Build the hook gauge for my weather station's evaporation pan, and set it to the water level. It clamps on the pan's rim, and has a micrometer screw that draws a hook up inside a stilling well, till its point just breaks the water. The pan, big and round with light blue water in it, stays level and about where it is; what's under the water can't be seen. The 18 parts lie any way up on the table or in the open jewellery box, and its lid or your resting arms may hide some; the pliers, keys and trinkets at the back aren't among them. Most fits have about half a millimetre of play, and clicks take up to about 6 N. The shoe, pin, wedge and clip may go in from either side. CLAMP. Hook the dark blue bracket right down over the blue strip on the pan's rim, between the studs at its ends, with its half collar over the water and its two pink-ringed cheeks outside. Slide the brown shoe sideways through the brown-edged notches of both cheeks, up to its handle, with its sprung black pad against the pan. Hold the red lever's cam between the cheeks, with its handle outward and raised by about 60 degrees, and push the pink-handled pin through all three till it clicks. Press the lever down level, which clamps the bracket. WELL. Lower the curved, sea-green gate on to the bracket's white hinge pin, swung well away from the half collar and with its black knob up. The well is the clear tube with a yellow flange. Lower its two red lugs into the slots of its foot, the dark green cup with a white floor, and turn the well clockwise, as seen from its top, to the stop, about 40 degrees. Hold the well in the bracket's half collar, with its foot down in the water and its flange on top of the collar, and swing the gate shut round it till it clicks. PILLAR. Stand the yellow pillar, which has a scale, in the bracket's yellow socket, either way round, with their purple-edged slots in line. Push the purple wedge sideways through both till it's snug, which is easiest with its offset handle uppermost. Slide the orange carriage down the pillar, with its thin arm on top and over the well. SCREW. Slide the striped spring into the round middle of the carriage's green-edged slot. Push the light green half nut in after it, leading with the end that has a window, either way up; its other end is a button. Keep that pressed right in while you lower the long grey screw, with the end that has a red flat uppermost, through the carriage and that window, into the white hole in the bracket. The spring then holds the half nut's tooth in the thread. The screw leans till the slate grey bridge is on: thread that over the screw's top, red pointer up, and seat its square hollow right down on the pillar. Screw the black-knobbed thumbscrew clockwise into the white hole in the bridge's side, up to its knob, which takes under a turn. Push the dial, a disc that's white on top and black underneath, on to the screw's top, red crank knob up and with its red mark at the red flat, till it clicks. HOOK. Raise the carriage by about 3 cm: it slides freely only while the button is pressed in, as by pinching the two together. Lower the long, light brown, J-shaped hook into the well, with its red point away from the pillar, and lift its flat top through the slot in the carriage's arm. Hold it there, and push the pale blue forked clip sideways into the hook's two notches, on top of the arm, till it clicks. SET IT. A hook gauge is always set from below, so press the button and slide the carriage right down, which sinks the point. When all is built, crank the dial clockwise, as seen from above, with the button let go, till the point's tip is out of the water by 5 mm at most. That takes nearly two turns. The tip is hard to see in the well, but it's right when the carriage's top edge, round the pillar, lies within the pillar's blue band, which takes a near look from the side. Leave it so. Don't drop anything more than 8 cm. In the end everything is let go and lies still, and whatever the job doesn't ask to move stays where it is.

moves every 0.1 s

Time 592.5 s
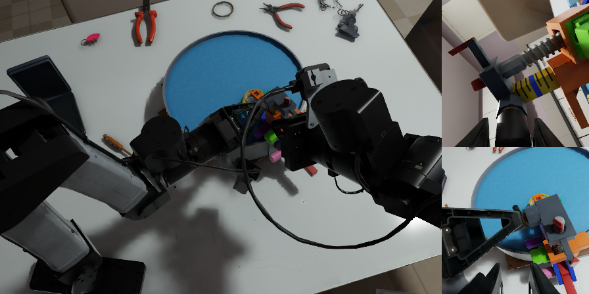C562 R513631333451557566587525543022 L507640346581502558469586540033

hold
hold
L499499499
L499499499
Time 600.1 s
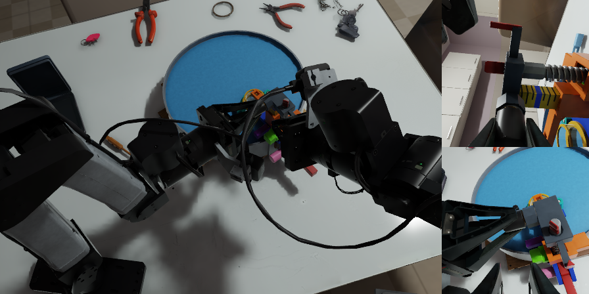C562 R513631333451557566587525543022 L506640346581500558504600493021

L501501500
hold
hold
hold
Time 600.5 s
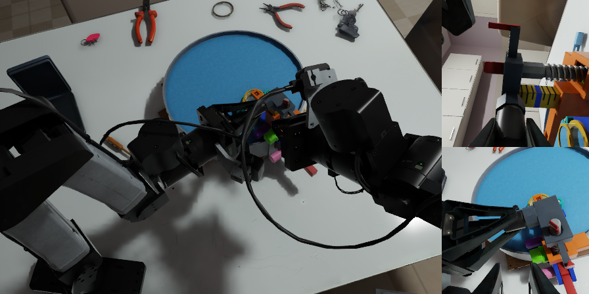C562 R513631333451557566587525543022 L506640346581500558503600494021

L501501499500501500490
hold
hold
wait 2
L501501500505500504490
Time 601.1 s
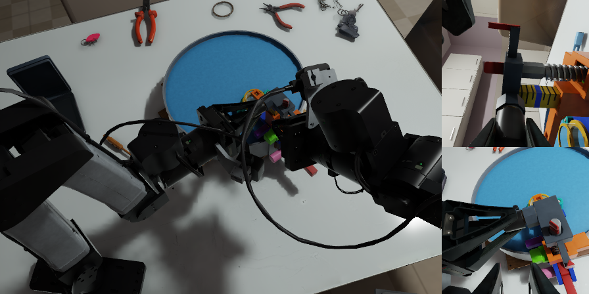C562 R513631333451557566587525543022 L506640346581500558503600495021

L501501500511500508490
L501501500516500511490
L501501500518500513490
L501501501519500514490
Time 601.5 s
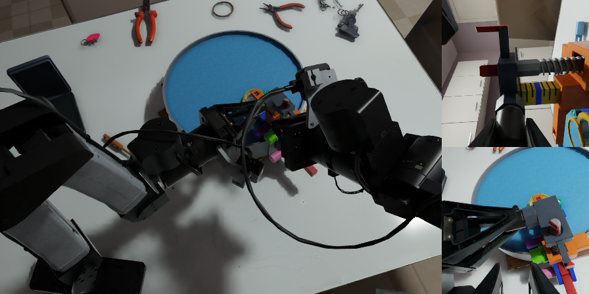C562 R513631333451557566587525543022 L506640346581500558493599509021

L501501501520500515490
L501501500520500515490
L502501500520500515490
L502501500515500511490
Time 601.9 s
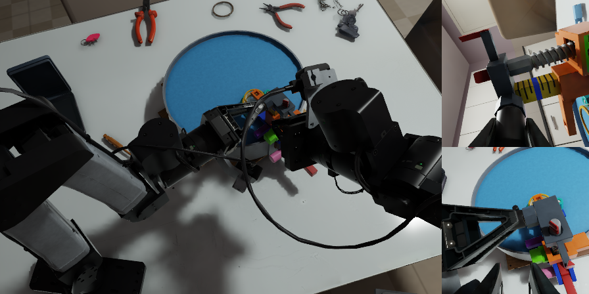C562 R513631333451557566587525543022 L507640346581500558480594527021

L501501500509500507490
L501502501505500504490
L501501501502500502490
L501502500
